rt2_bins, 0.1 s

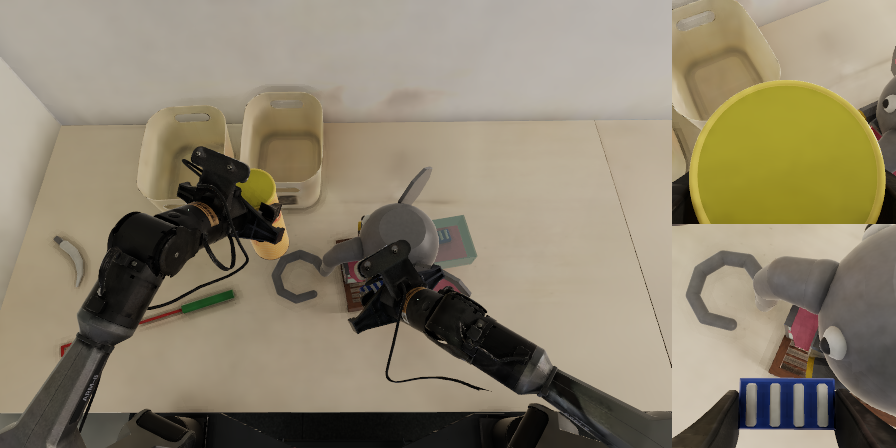R 224 -52 221, 44 33 -84, 54 -84 -5, 48. L 332 140 333, 62 -31 -72, -45 -89 -1, 66. Camera 21 8 915, 42 1 -91, 0 -100 -1

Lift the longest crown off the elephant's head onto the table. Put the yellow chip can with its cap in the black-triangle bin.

0 124 132 122 128 128 128 143 136 138 128 128 128 136 95
